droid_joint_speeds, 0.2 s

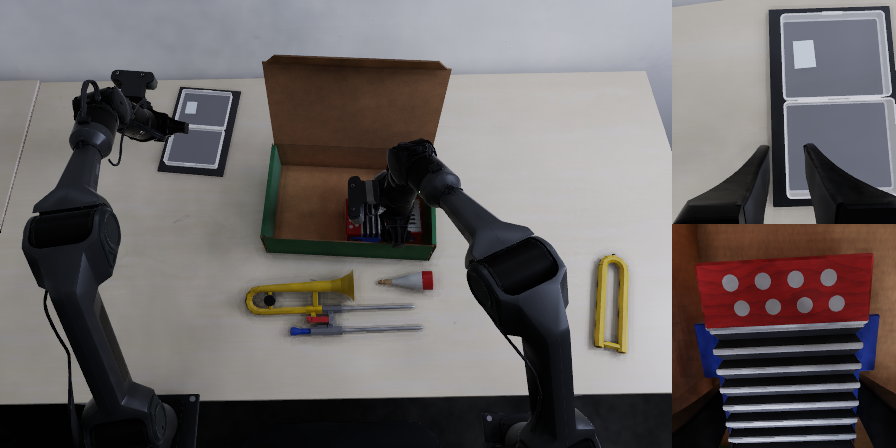R joints 27 133 -100 6 63 -69, 393 -76 28, -3 7 -100, 100 7 -3, 85. L joints 12 136 -109 -9 46 20, 553 391 72, 42 -3 -91, -5 -100 1, 25. Camera 9 -2 911, 39 3 -92, 5 -100 -1

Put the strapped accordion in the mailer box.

[0.00, 0.00, 0.00, -0.01, -0.01, 0.00, 0.25, 0.00, 0.00, 0.00, 0.00, 0.00, 0.00, 0.74]
